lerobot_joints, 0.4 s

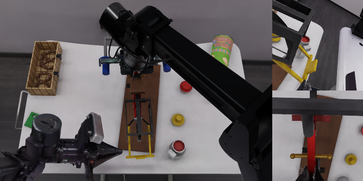R joints 43 126 122 -73 9 38, 368 1 209, 24 3 -97, 7 -100 -2, 8. L joints -32 80 11 38 48 2, 165 46 154, 7 -94 -34, -90 -20 39, 0. Camera 2 0 866, 42 0 -91, 0 -100 0
{"right_j1.pos": 43.1, "right_j2.pos": 126.3, "right_j3.pos": 121.8, "right_j4.pos": -73.4, "right_j5.pos": 9.1, "right_j6.pos": 38.1, "right_grip.pos": 9, "left_j1.pos": -31.8, "left_j2.pos": 79.5, "left_j3.pos": 11.4, "left_j4.pos": 38.0, "left_j5.pos": 48.4, "left_j6.pos": 2.3, "left_grip.pos": 0}

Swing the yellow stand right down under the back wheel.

{"right_j1.pos": 43.1, "right_j2.pos": 126.0, "right_j3.pos": 121.8, "right_j4.pos": -74.0, "right_j5.pos": 10.5, "right_j6.pos": 38.3, "right_grip.pos": 0, "left_j1.pos": -31.8, "left_j2.pos": 79.7, "left_j3.pos": 11.3, "left_j4.pos": 38.2, "left_j5.pos": 48.3, "left_j6.pos": 2.3, "left_grip.pos": 0}
